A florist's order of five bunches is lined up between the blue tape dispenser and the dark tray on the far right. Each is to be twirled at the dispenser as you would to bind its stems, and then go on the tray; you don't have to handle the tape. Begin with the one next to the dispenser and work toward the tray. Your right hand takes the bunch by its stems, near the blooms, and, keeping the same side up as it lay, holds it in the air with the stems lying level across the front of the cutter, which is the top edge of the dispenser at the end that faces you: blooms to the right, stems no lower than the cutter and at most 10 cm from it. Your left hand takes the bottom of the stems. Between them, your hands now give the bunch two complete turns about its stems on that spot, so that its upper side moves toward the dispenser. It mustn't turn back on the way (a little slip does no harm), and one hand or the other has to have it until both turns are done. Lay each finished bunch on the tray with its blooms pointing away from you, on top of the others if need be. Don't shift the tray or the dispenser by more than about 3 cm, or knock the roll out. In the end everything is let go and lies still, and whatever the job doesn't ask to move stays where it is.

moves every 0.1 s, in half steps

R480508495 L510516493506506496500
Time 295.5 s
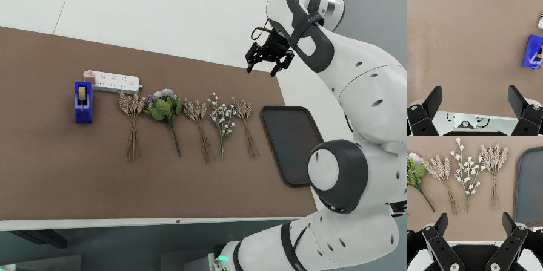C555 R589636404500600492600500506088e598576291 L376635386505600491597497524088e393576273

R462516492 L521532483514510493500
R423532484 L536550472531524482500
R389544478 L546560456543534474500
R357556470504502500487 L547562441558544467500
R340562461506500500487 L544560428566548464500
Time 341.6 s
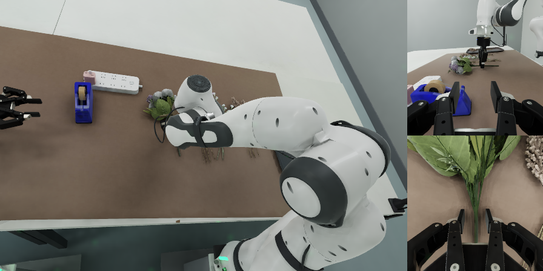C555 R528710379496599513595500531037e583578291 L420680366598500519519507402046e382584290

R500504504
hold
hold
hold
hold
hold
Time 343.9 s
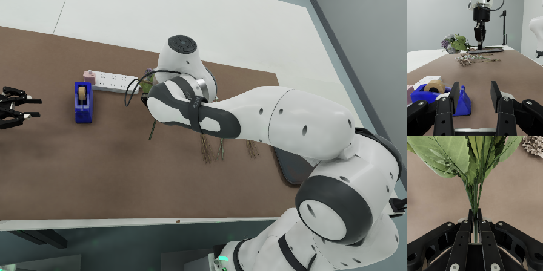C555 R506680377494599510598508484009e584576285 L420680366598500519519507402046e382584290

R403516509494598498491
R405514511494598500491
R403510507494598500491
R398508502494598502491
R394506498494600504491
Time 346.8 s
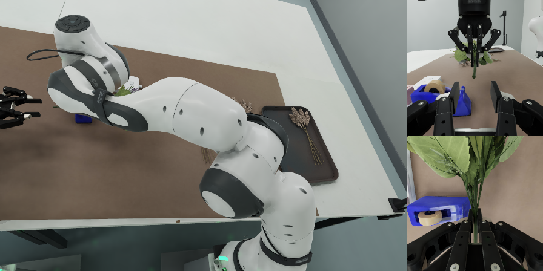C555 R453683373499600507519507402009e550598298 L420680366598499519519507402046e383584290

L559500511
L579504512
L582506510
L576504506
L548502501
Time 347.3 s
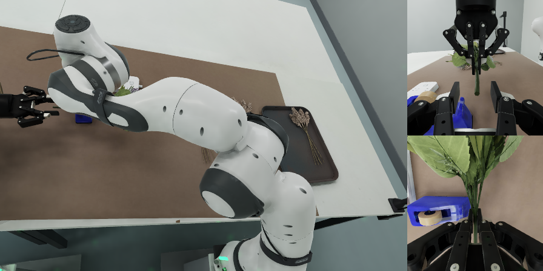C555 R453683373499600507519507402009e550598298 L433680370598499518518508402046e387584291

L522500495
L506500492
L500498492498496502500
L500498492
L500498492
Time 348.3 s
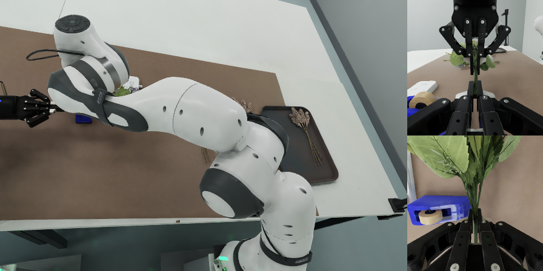C555 R453683373498600507519507402009e550598298 L435681369598500520520507402007e387584290

L500494498500500500494
L500496498500502498494
L500496500500502498494
hold
hold
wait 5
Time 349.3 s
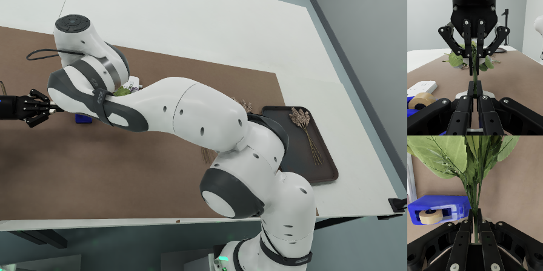C555 R453683373498600507519507402009e550598298 L435680369598500520520507402007e387583289

hold
hold
R502502500498500498532
R502504500498500498532
R502504500498500498532 L498502502476500495494
R500500500500500500521 L498508502450500493494
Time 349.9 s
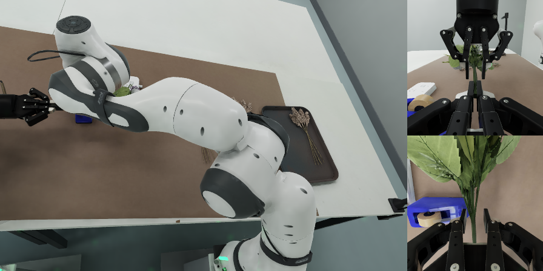C555 R454684373499600507519507402036e550598298 L435679369598499519519500402007e387583289

R496496502504500502509 L500512500413500485494
R494494502508500502500 L502514498385502480494
R494492504516500505500 L502514498369502477494
R496494502524500505500 L502514498361502476494
R498494498530502506500 L502514496357502476494
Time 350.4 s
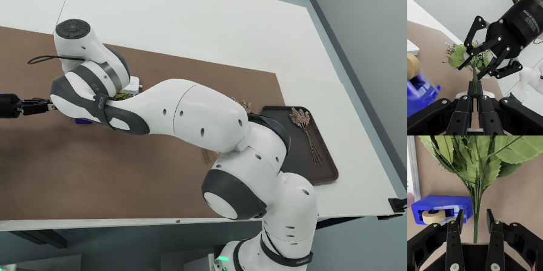C555 R453684374497599513520514403041e551596296 L435679370598498519512429431007e387583289

R502492492534502506500 L502516496355502476494
R505490490534504508500 L502516494355502476494
R507490490534504508500 L502516494359502476494
R508490492524504507500 L502516494397502484494
R508490494524504507500 L502516494397502484494
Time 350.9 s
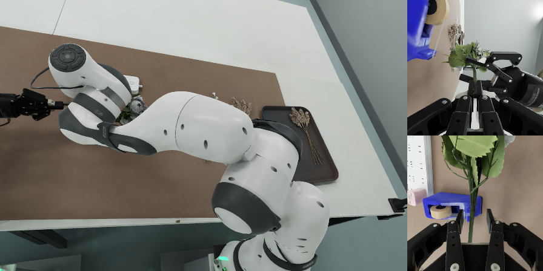C555 R452684374495595532520532408041e553592290 L435678370598498520496401510007e387583289

R508490498528502510500 L502516492385502482494
R506488500532502510500 L502516492367502479494
R504490496534502510500 L502516492359502478494
R504490492532504510500 L502516492355502476494
R504488492531504512500 L504516492355504476494
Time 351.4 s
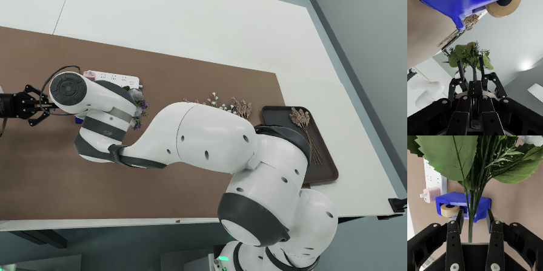C555 R453684375492586550519551416041e555589285 L435678370598498520482445582007e387583289

R502488494531502512500e490490431 L504516492353504476494
R502486494531502512500e468504396 L504516492353504476494
R500484496533502512500e451518373 L504516492357504476494
R492484496526502509500e452524389 L504518492395504484494
R484486497525502511500e446536393 L505518490395504484494
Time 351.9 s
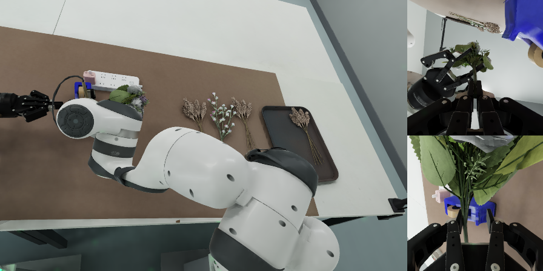C555 R455684374489576563517564425041e551589272 L435678370598498520482531593007e387583289

R478486503523502511500 L504518492385502482494
R480488507522502509500 L502516494367502477494
R482488507516502509500 L502516494359502476494
R482486505510502509500 L502516494355502474494
R482486501506502508500e476528459 L502516494353502474494
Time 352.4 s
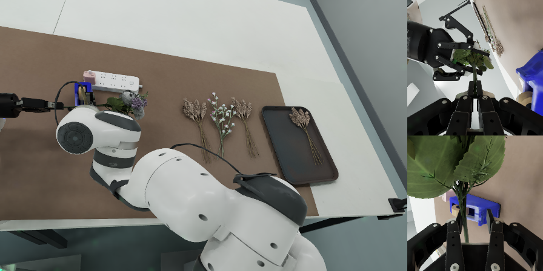C555 R455684374488570570517571432041e546593262 L435678370598499519492589544007e387583289

R482484499504502508500e476526459 L502516496353502474494
R482484497504500506500 L502516496353502474494
R482486497506498502500 L502518496353500474494
R488492499 L502518496373500477494
R494492506e483522473 L502518496393500482494
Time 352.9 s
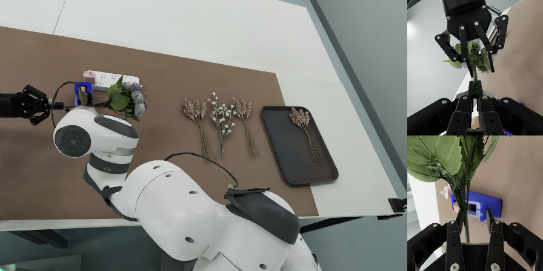C555 R453683374486569571513572432041e543597257 L435678370598499519511584448007e387583289

R498494508e483522473 L502518496431500488494
R498494506 L502518496462500496494
L502518496482498499494
R498502498 L502518496492498502494
L502518496
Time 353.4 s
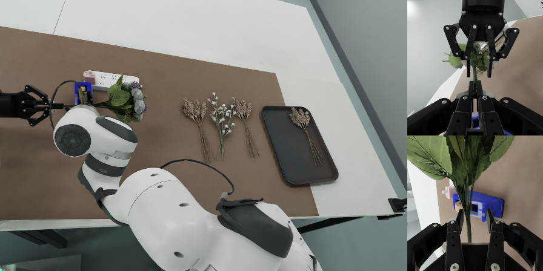C555 R453682374486568572514573433041e541599254 L435678370598499519514570430007e387583289

L502518496
L502518496
L502518498
R500500498500500500460 L502514500
R500502498500500500460 L502510502
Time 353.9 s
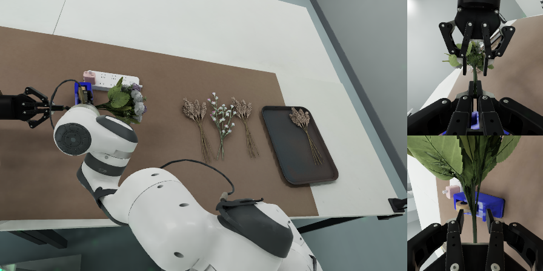C555 R453682375486568572513573433033e541599254 L435680369598500519514569429007e387583289

R500502498500500500460e493510486 L502504502
R500502498500500500475e493510488 L502502502
R502502500500500500489
R502502500502500500490
R502502500500500500490
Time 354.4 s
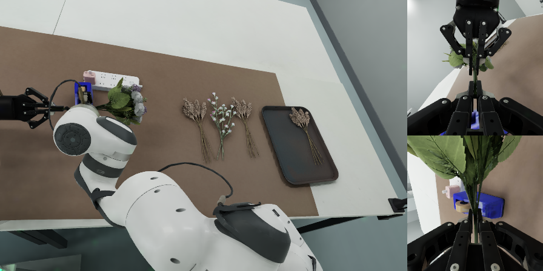C555 R453682374486569571513573433010e540600252 L435681369598500519514569429007e387583289

R502502500500500500491 L502498504
hold
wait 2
L500500502500500500540
L500500502500500500540
L490498499502500500540
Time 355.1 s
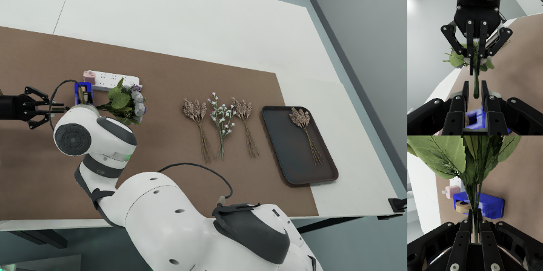C555 R453682374486568572513573433010e540601252 L435680369598500520514569429027e388583289

L482500497502500500526
Re493512486 L464500492524502503513
Re491514485 L451500489546502509500
R500498502494500498491 L449500485585504517500
R500498502490500497491 L449500481613506522500
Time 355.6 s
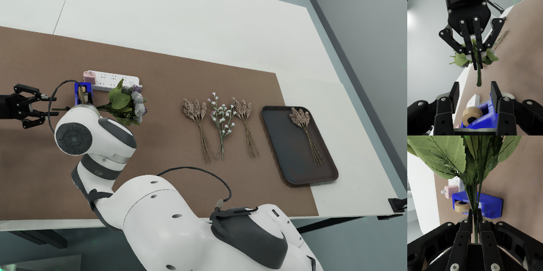C555 R453682374486569571514572432010e540601252 L430680370597500522510588453047e387583289

R500500500478500495491 L463502482631508527500
R500500500468500494491 L475502485639508530500
R494498496458500494491 L485502485641508530500
R490492493454500495491 L491502485643508530500
R488484491452498497491 L491502485642508532500
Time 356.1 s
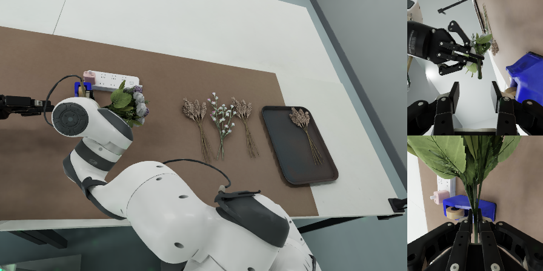C555 R455685375492579560517561422010e541599258 L427680369597500523490590542047e385583289

R487480489452498499491 L491502485644508532500
R487480487452498499491 L491500485644508532500
R487480485452498497491 L491502485644508532500
R487480485454498497491 L491502485644508532500
R487480487456498498491 L493502486644508534500
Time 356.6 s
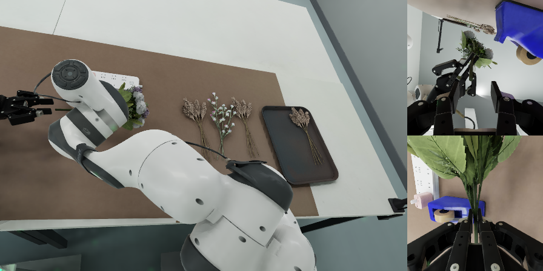C555 R455685374495593537518538409010e543597270 L427680369597499523477514596047e385583289

R489480489456498498491 L493502486640508532500
R488480491468498498491 L493502486601508524500
R488480493470498498491 L493502486601508526500
R488482493472500498491 L491502485613508528500
R488486495472500498491 L491504485630508531500
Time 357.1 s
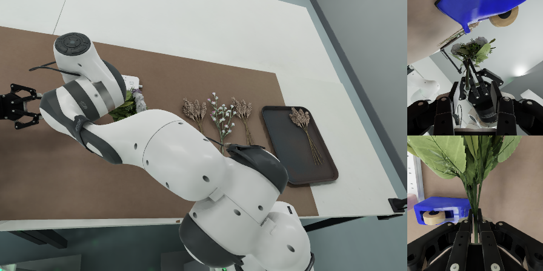C555 R455684372497598518519519404010e542598278 L427680369597499523481437576047e385583289

R488488501482500499491 L491504485636508534500
R490488505488500499491 L493504486640506534500
R490490503494500500491 L493504488642506534500
R490488499 L493504488642506534500
R490488497 L493504488644506534500
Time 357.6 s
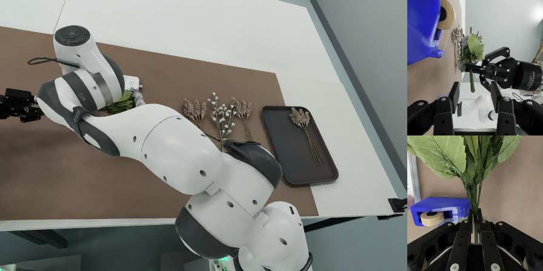C555 R454685373498599514519514403010e541600281 L427680369597498522500400493047e385583289

R492486500 L493504488640506534500
R494486502 L493504488601506526500
R498490502 L501506488601506526500
R500496502 L511506491613506528500
L526506493630504531500
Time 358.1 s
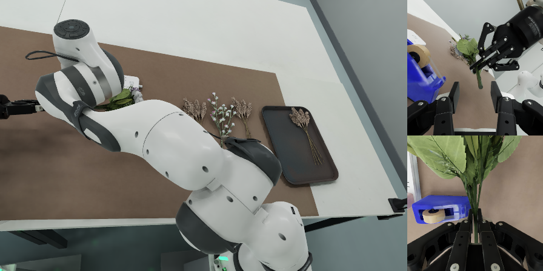C555 R453683373498599512519512403010e541600283 L428680369598499521516437424047e385583289

R500502496 L538504498638504532500
R500502496 L538502502621502527500
L536502504603502522500
L522502501565500514500
L512502499536500508500
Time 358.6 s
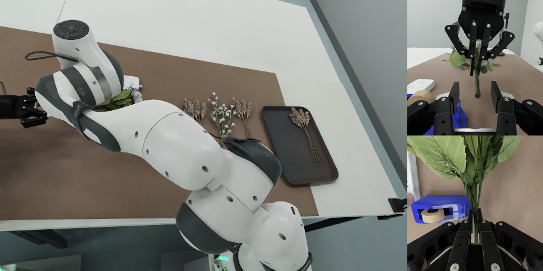C555 R453683373498599512519512403010e541600283 L435680369598499519519502402047e386583289

L502504498514500505500
L500504498
L500504498
L500502496
L500502496
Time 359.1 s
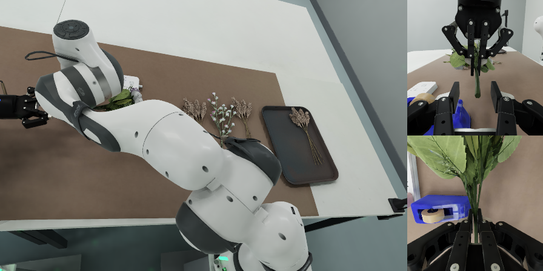C555 R453683373498599512519512403010e541600283 L435680370598500519519507402047e386583289

hold
L498500496500500500460
L496498496500500500460
L496498496500500500460
L496498496500500500472
